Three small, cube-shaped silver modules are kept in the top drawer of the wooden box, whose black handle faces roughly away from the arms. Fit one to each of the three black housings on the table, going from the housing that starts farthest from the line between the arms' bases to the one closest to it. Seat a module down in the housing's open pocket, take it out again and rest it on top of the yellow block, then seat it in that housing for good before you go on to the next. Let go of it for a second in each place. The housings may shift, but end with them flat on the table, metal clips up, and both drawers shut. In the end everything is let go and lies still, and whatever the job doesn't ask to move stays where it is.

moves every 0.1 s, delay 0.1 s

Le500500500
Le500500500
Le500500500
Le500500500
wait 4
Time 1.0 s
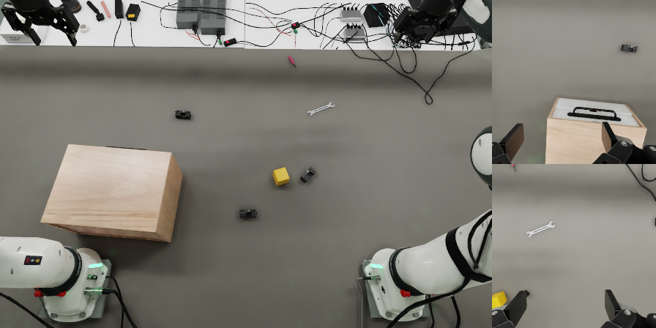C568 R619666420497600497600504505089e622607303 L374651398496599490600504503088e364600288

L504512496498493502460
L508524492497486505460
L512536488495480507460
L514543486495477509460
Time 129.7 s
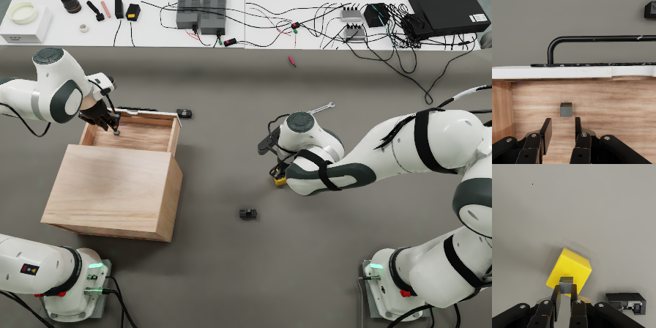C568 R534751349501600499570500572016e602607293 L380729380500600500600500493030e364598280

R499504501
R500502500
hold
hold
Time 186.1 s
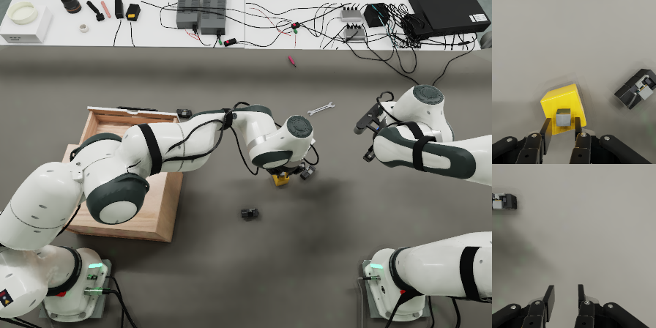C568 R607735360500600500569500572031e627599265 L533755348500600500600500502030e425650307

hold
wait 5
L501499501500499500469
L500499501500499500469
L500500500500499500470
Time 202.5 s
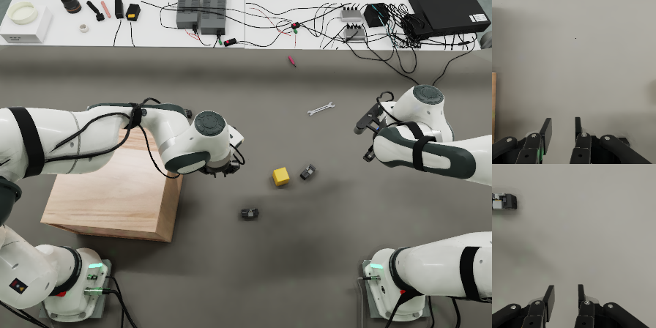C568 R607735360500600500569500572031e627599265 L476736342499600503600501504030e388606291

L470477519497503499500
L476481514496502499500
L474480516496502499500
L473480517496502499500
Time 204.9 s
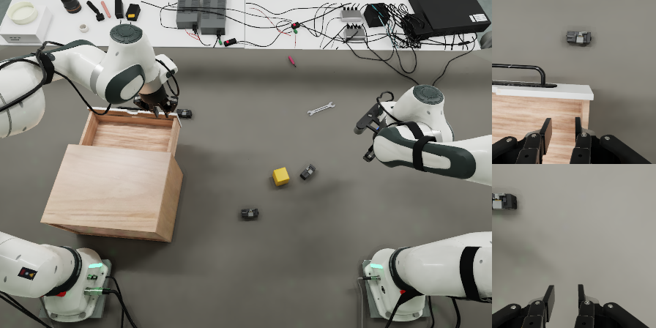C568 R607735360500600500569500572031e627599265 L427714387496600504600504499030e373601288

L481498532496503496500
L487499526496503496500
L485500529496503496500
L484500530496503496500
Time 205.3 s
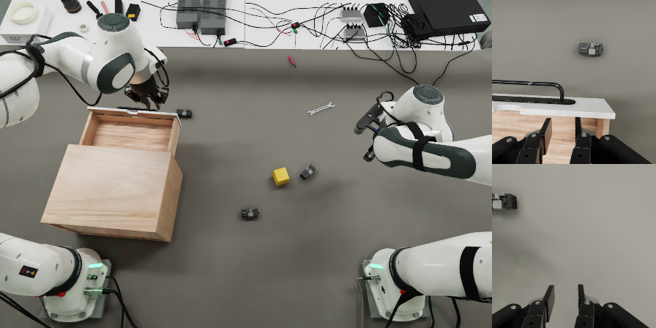C568 R607735360500600500569500572031e627599265 L418713395497600504600503498030e372602292

L480499534496503496500
L486499528496503496500
L485504530496503496500
L484508531496504496500
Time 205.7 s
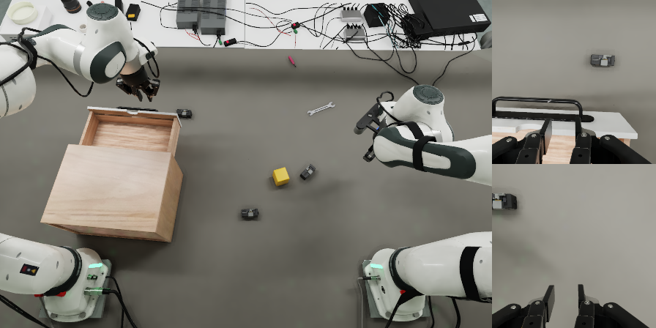C568 R607735360500600500569500572031e627599265 L411713402497600503600503497030e371604296

L483511532497504496500
L484521531497504496500
L488528528497503496500
L494528523498503496500
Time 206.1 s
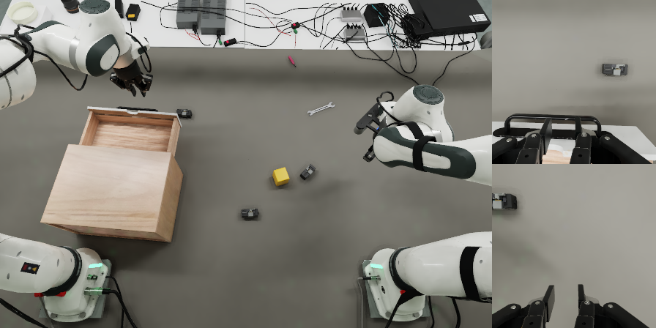C568 R607735360500600500569500572031e627599265 L403718410497600501600503496030e371607302

L501529518498503496500
L504526514499503497500
L506522512499503497500
L505518511500503497500
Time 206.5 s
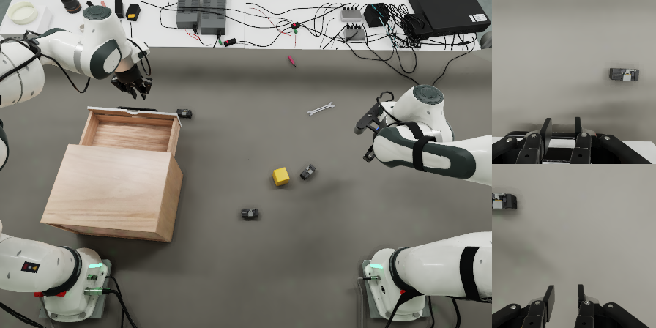C568 R607735360500600500569500572031e627599265 L401726412497600500600503496030e371609307

L505515510500503497500
L504512509500503497500
L504511508500503498500
L504510508500503498500
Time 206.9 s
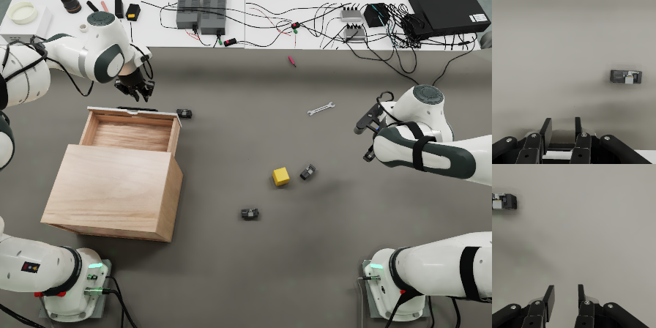C568 R607735360500600500569500572031e627599265 L402731413498600500600502495030e371611310

L503510507500503498500
L503510507500503498500
L503508507500503498500
L503505506500503498500
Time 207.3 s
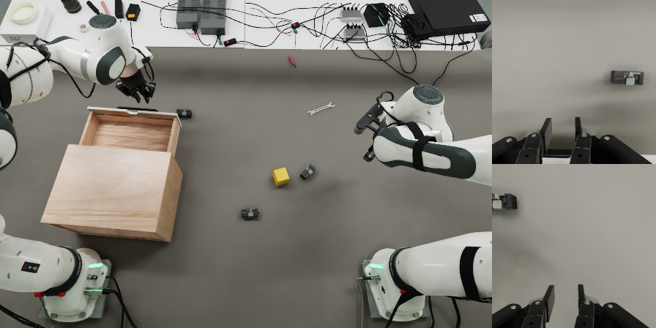C568 R607735360500600500569500572031e627599265 L402733413498600500600502495030e371612311

L503503506500503498500
L502501506500503498500
L502501506500502498500
L502501506500502498500
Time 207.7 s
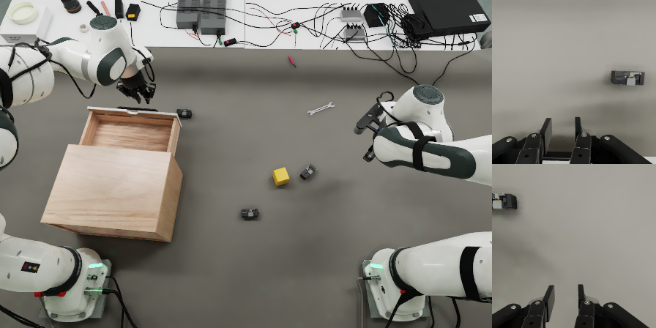C568 R607735360500600500569500572031e627599265 L402734413498600500600502495030e371612312

L503501506
L504501505
L504501504
L504500502
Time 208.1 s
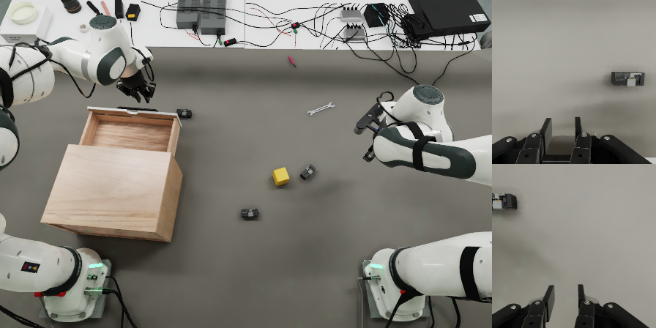C568 R607735360500600500569500572031e627599265 L402734414499600500600501493030e371612312

L503500501
L502499499
hold
L500499498
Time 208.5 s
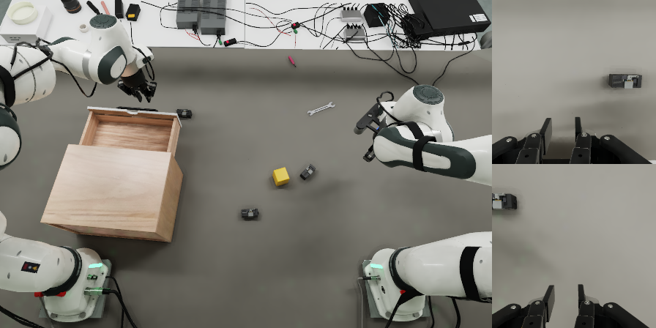C568 R607735360500600500569500572031e627599265 L403735415500600500600500493030e371613313

L500499498
L500499498
L499499498
L499499498
L499499498
L500499498
L499499490
L499499482
L499499475
L498498468
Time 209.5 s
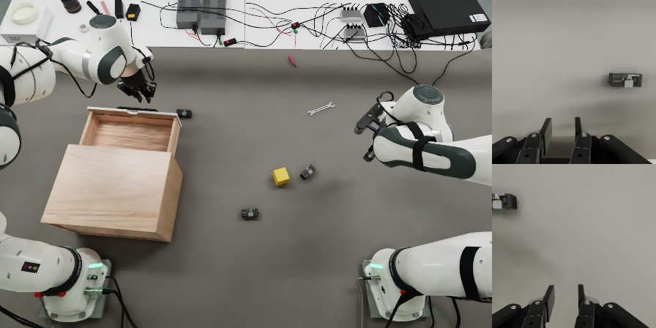C568 R607735360500600500569500572031e627599265 L402735414500600499600500493030e371613312

L498497463
L499496461
L498496456
L498496452
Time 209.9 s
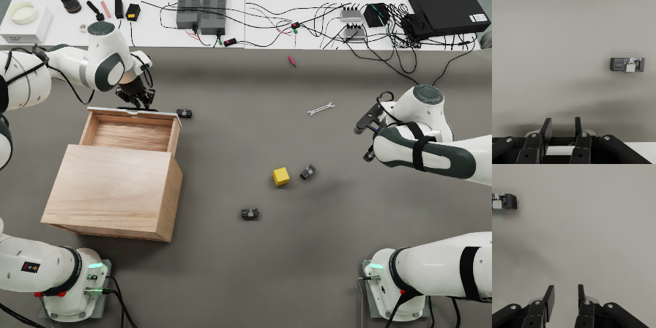C568 R607735360500600500569500572031e627599265 L402735407500600498600500493030e371610308

L497497445
L497497441
L497497440
L497497441
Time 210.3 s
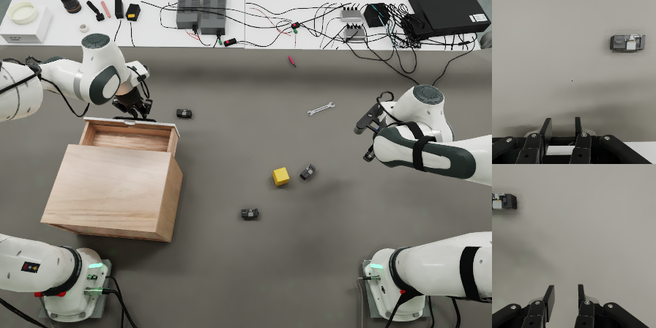C568 R607735360500600500569500572031e627599265 L401735393500600498600499493030e370605298

L497497444
L498497448
L498497453
L498497458
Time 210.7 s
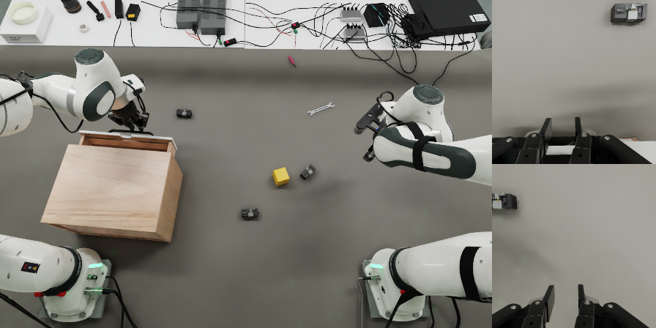C568 R607735360500600500569500572031e627599265 L400735382500600498600499492030e369601290

L499497467
L499498472
L499498475
L500499477
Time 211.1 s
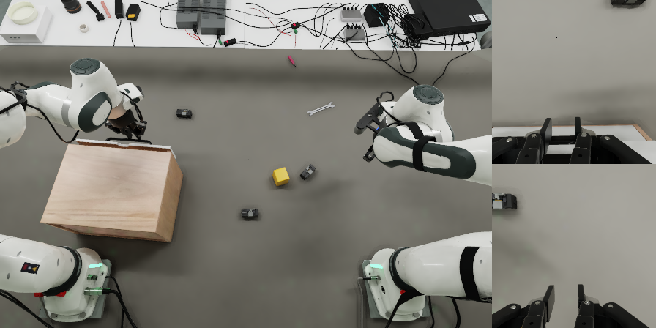C568 R607735360500600500569500572031e627599265 L399734374500600498600500492030e368599283

L500499478
L500499479
L500499479
L500499480
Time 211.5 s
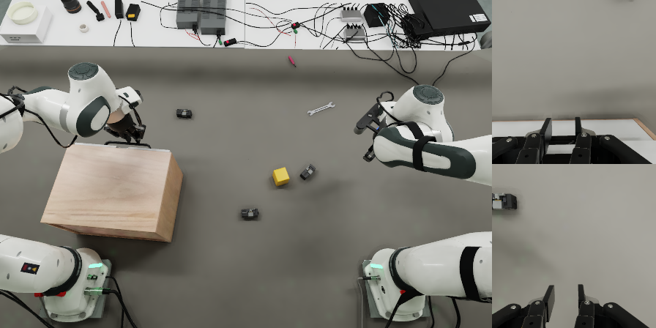C568 R607735360500600500569500572031e627599265 L399734371500600498600500492030e368599281

L500499481
L500499484
L500499486
L501499489
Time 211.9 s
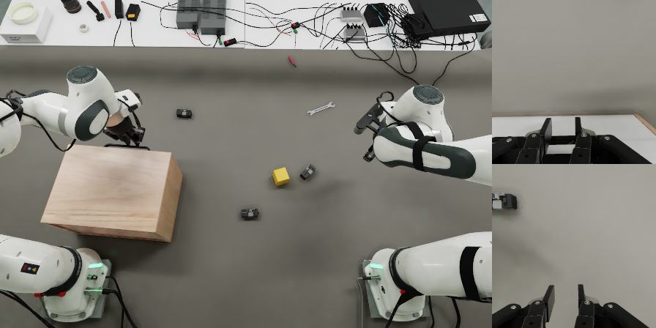C568 R607735360500600500569500572031e627599265 L399734369500600498600500492030e368598279

L501499490
L501499491
L501499491
L501499491
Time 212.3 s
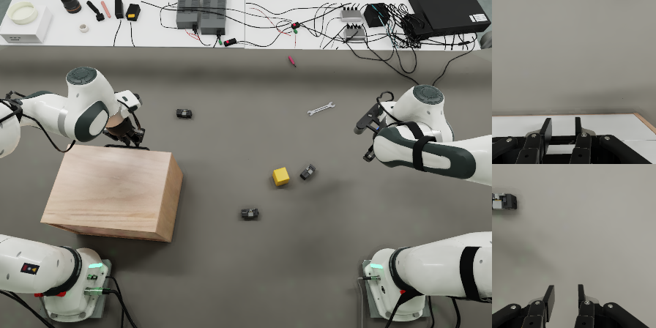C568 R607735360500600500569500572031e627599265 L399734368500600498600499492030e367598278

L501498492
L501499495
hold
hold
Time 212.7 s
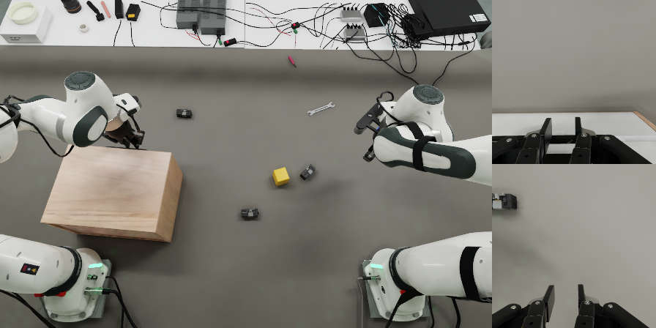C568 R607735360500600500569500572031e627599265 L399734366500600501600500493030e367598275

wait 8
L500498507
L500494514
L501483523
L501473531
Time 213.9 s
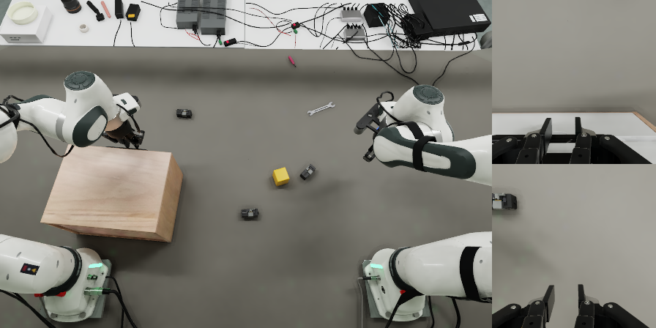C568 R607735360500600500569500572031e627599265 L399733366500600500600500494030e367598275

L501463535
L500457536
L497459531
L495461526
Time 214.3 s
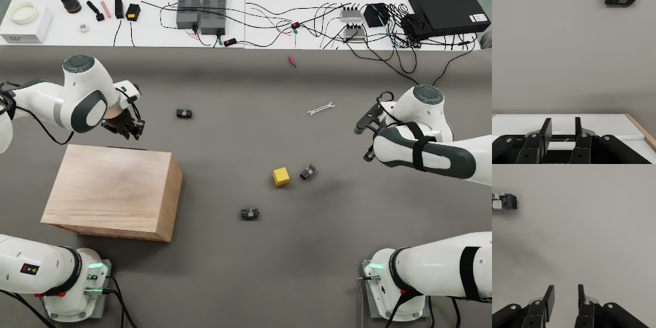C568 R607735360500600500569500572031e627599265 L401725372500600499600500494030e367598275

L494472520
L493482516
L493490514
L493494513
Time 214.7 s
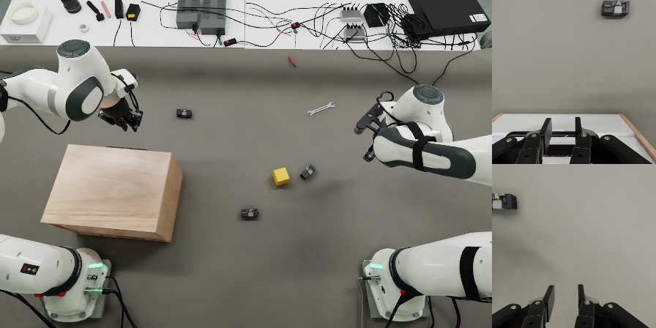C568 R607735360500600500569500572031e627599265 L402718374500600499600500494030e366597273

L494496512
L495498509
L497500506
L499502504
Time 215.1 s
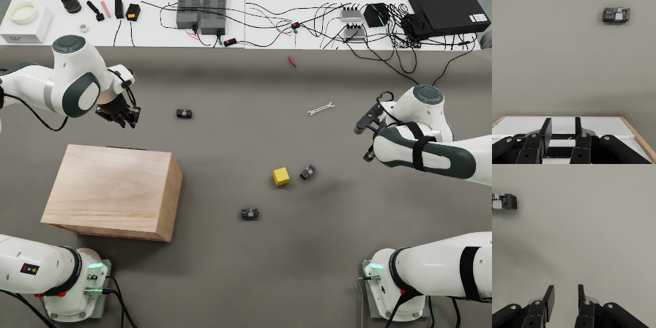C568 R607735360500600500569500572031e627599265 L400716377501600500600499495030e366597273

L500503503
L500503502
L500503502
hold
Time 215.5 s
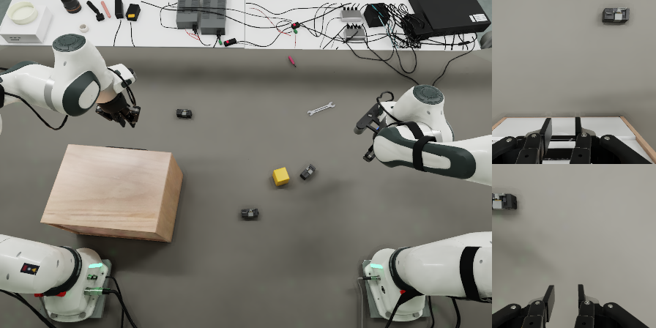C568 R607735360500600500569500572031e627599265 L400716377501600500600499494030e366598274

hold
hold
hold
hold
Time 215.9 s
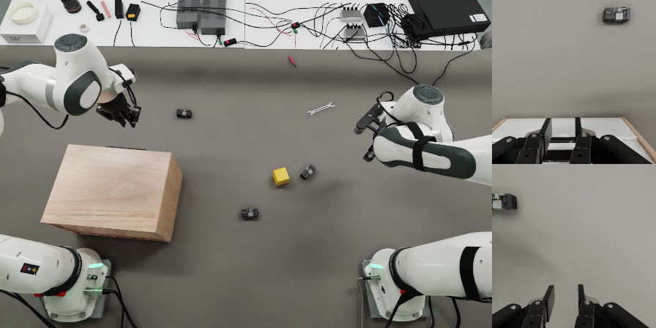C568 R607735360500600500569500572031e627599265 L400717378500600500600500493030e366598275

hold
hold
hold
hold
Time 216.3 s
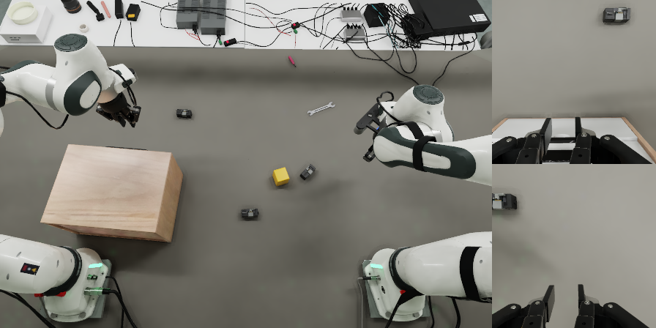C568 R607735360500600500569500572031e627599265 L400717378500600500600500493030e366598275

hold
hold
hold
hold
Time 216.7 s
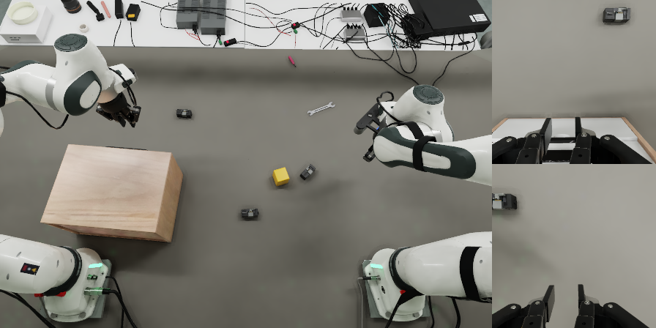C568 R607735360500600500569500572031e627599265 L400717378500600500600500493030e366598275

hold
hold
hold
hold
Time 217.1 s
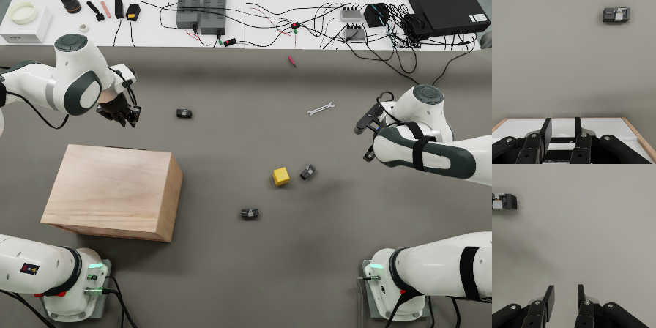C568 R607735360500600500569500572031e627599265 L400717378500600500600500493030e366598275

done
